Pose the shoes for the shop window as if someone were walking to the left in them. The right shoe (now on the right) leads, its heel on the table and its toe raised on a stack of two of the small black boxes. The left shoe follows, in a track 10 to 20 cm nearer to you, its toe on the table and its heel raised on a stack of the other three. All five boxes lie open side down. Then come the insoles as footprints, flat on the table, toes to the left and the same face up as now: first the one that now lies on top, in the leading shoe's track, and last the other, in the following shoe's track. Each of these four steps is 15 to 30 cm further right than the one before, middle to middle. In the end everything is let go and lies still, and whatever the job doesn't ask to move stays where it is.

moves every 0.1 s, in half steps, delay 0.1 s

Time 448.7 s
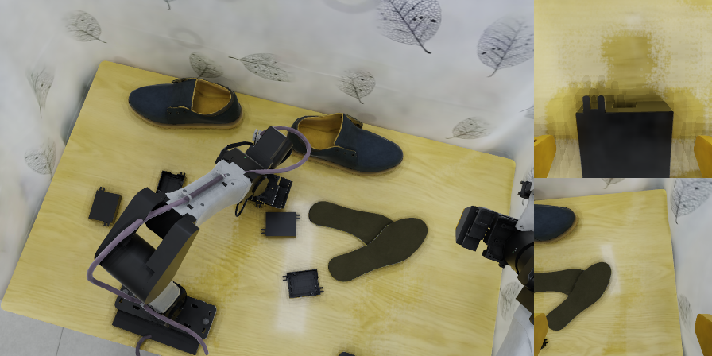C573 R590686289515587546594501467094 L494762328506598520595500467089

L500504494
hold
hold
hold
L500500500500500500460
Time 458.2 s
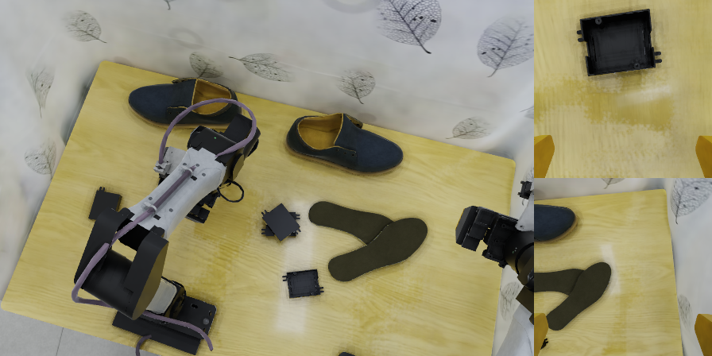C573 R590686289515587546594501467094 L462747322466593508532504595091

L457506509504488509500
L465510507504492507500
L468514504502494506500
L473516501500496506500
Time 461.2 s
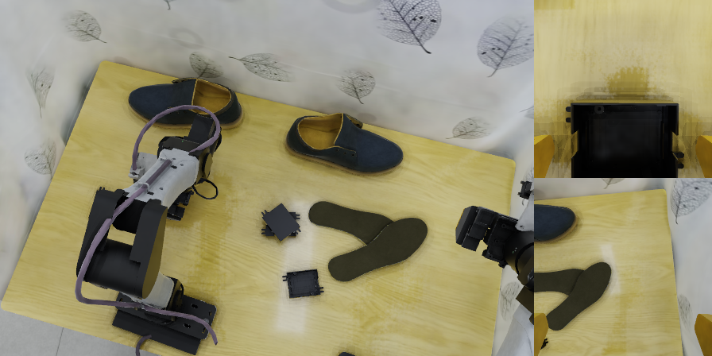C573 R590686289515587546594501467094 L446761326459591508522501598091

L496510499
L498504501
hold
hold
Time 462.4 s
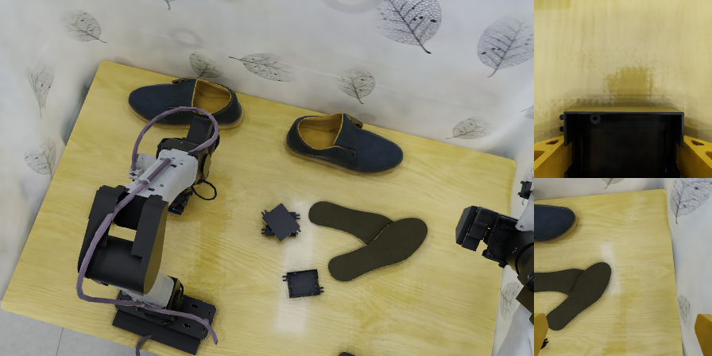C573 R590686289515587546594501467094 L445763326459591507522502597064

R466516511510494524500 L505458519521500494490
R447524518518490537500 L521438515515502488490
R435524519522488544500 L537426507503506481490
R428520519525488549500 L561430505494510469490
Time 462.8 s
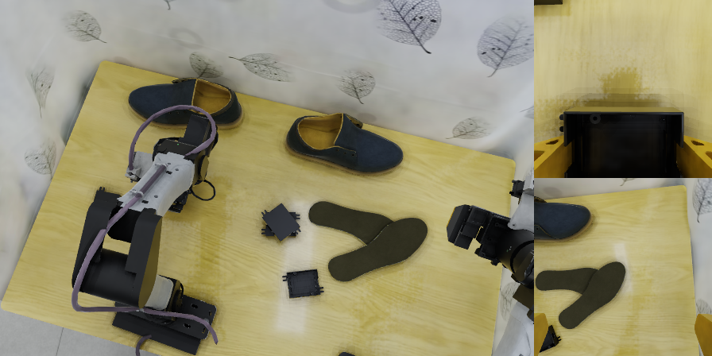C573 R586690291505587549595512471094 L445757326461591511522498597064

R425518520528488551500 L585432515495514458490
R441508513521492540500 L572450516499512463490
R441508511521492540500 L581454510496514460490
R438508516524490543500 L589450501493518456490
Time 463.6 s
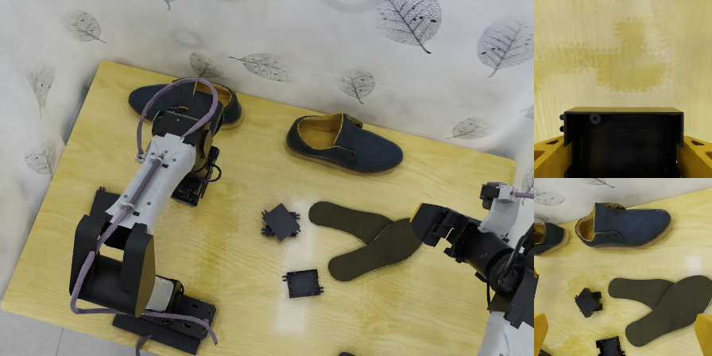C573 R570699297467567566584553487094 L464743324493600499533503594064

R416512512524484558500 L613446491487522441490
R411512509522482558500 L615446488487522441490
R411512507520482559495 L615446488489522441490
R410514505516482562495 L614442486489520441490
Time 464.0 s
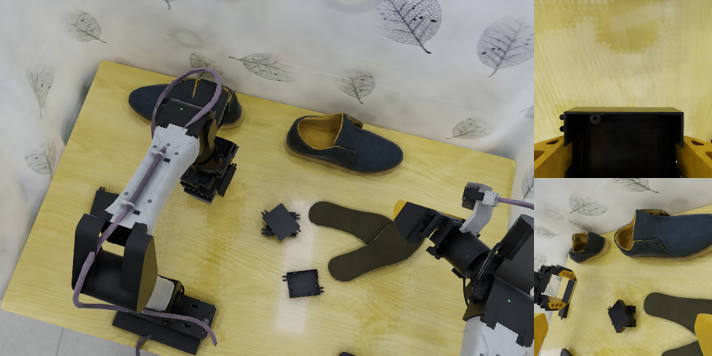C573 R561703302450546574571570504093 L477737323516598492542501591064

R411518501511482563500 L614440484488520439490
R413524498505480567500 L611438483490520439490
R417530497499480566500 L613436483490520439490
R418538497489480569500 L613432481490520439490
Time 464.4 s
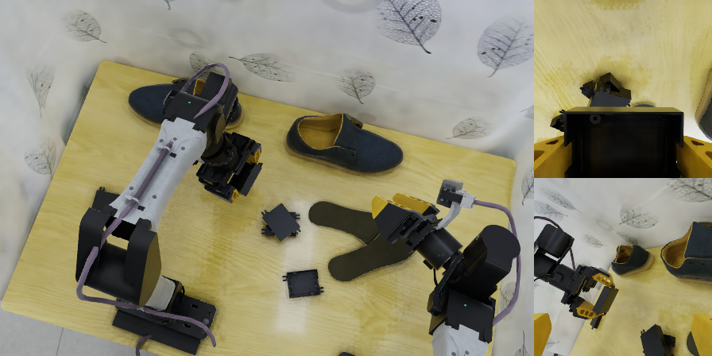C573 R549703306436515576554579530089 L490731322539591484549495587064

R423548506480482565500 L613430481491518436490
R429552514473484561500 L611430481491518436490
R458542515468492544500 L609428482491516436490
R485532512468500529500 L606426480491516436490
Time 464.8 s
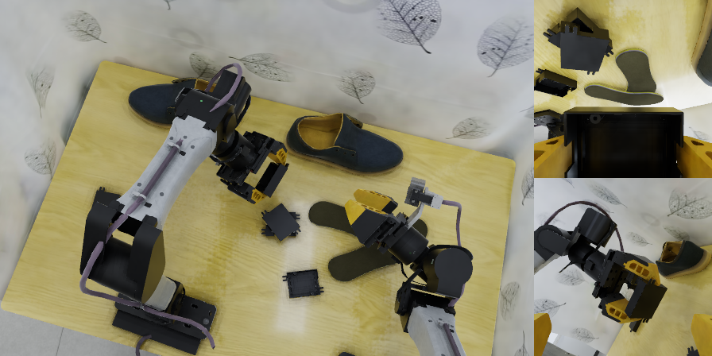C573 R536707307426493567528587541089 L504726319559578477553485584064

R500512506481504515500 L580436481493512450490
R499506502492504508500 L571438479490510455490
R498508501493502506500 L567444480491508457490
R498508501495502503500 L565446479489508459490
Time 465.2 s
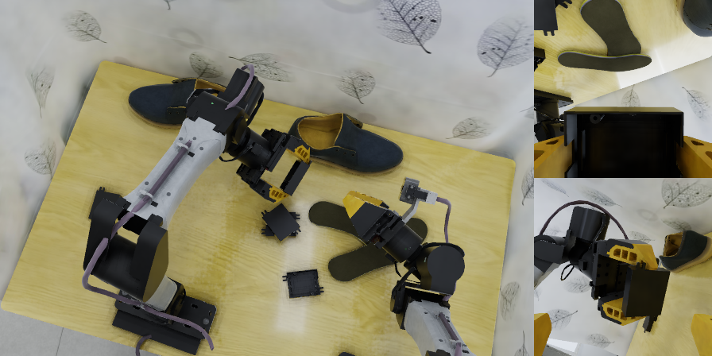C573 R535708308427492567521592533089 L515720319573564474553472580064

R498508501 L551456472484508469490
L542464470481506474490
L538470473483506475490
L534472472484506477490
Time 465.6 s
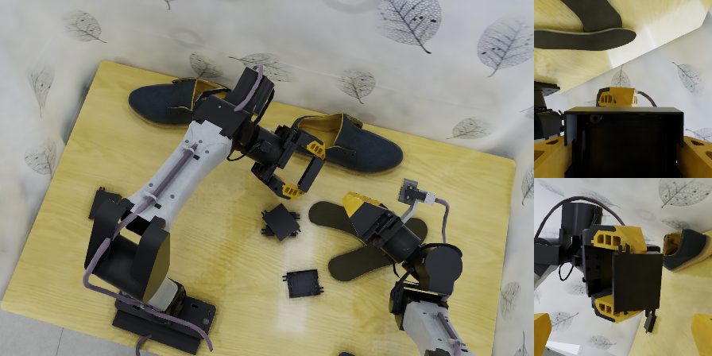C573 R535709308427493568520593531089 L521716319579554473551465579064

L530474471484506479490
L528472472485506481490
L528470472485508481490
L528470472487508481490
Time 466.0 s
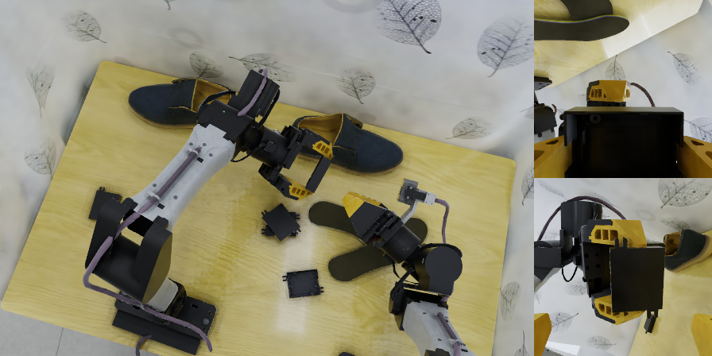C573 R535709308427493568520593531089 L524715319583548472549462579064

L522474474488508485490
L513478472485506490490
L510478475487506491490
L510480475489506490490
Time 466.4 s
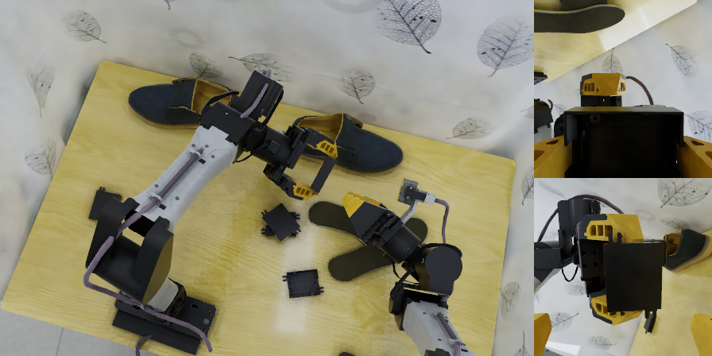C573 R535709308427493568520593531089 L527713318585545471548461579064

L510480477489506490490
L510480475489506490490
L508480481492506492490
L505484486496504493490
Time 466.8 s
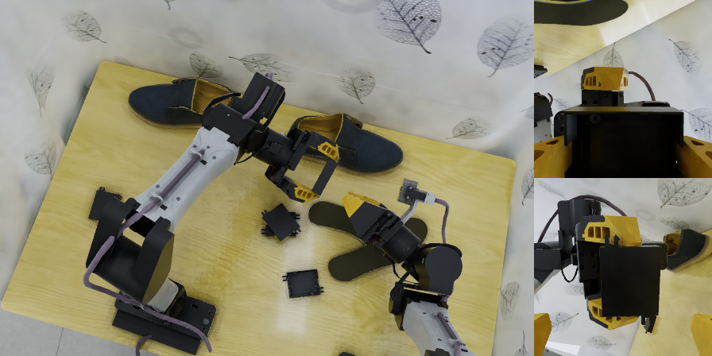C573 R535709308427493568520593531089 L527713317585542468548463580064

L502488493
L501492496
L499494498
hold
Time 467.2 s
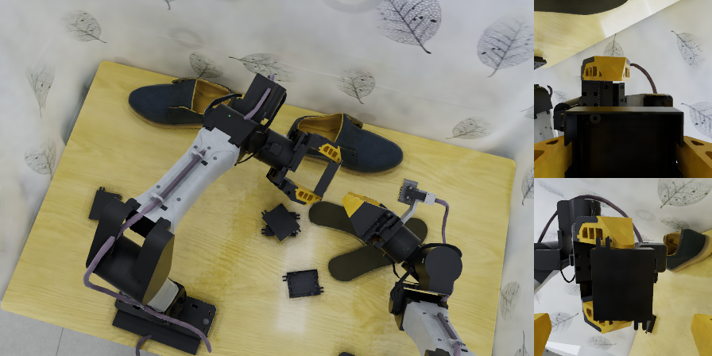C573 R535709308427493568520593531089 L528711315585539466548464580064

hold
hold
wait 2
R485496512
R473494524
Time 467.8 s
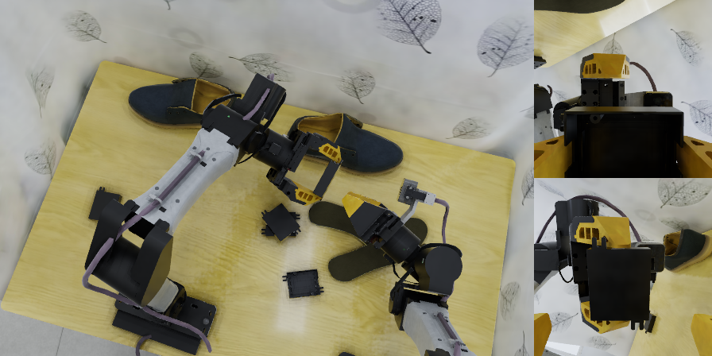C573 R535709308427493568520593531089 L528711315586539466548463580064

R471488532
R488478532508506500500
R494474533508506500500
R494476531508506500500
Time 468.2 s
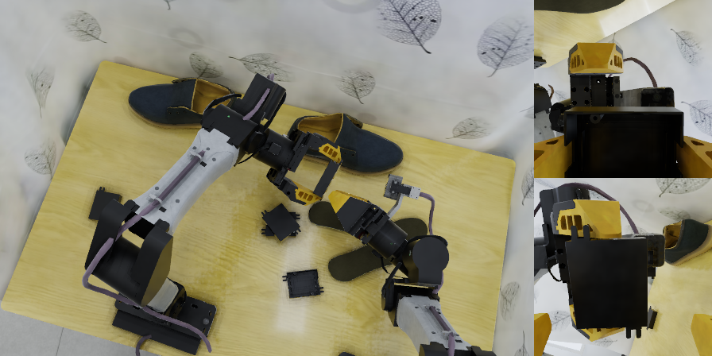C573 R529712310425495566519594528089 L528711315586539466548463580064

R491472529508506500500
R491476527508506500500
R493476527508506500500
R495476526508504500500
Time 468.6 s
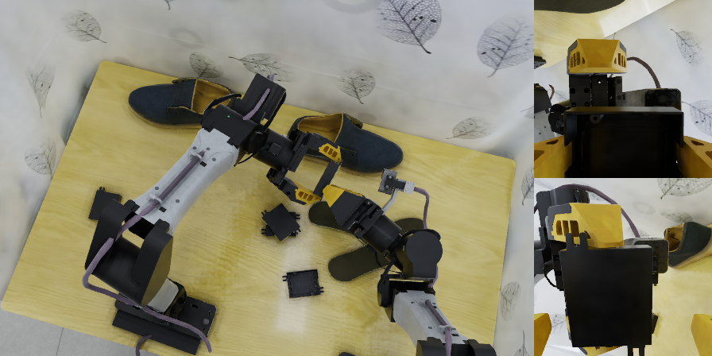C573 R527711313426495567519594528089 L528711315586539466548463580064

R495474526508504500500
R496476524508504500500
R499478519506504500500
R502480516506504500500
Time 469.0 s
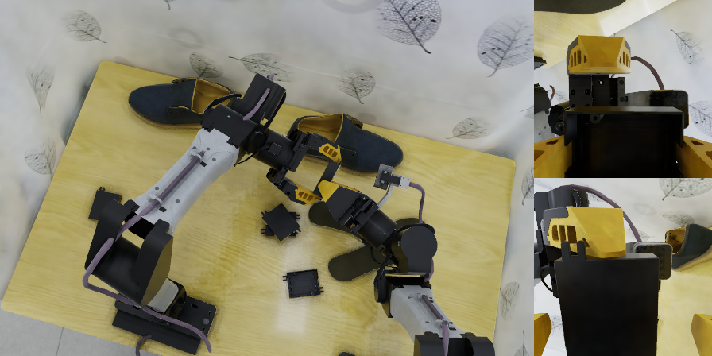C573 R525711315426495567520594529089 L528711315586539466548463580064

R504478514506504500500
R504478514506504500500
R504478514506502500500
R503480510506502500500
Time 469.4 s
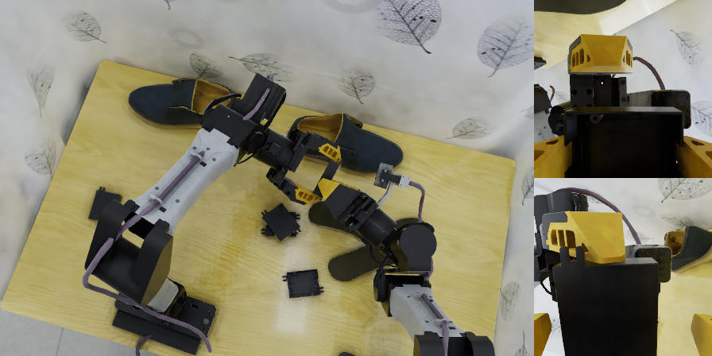C573 R525710316427494568520594529089 L528711315586539466548463580064

R502488506
R501496502
hold
hold
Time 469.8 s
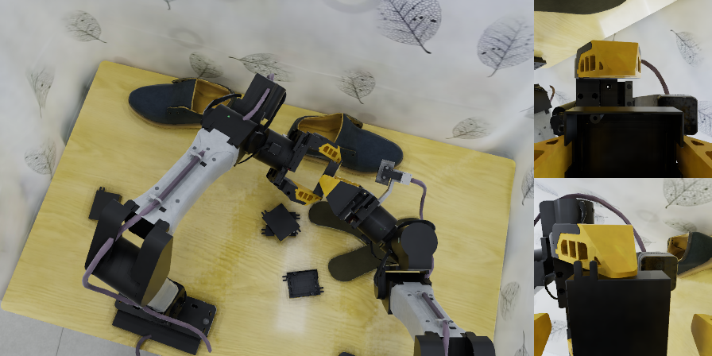C573 R526708317427493568520593531089 L528711315586539466548463580064

hold
R500498500502500499460
R500498500502500499460
R500498500500500500460
R500498500500500500460
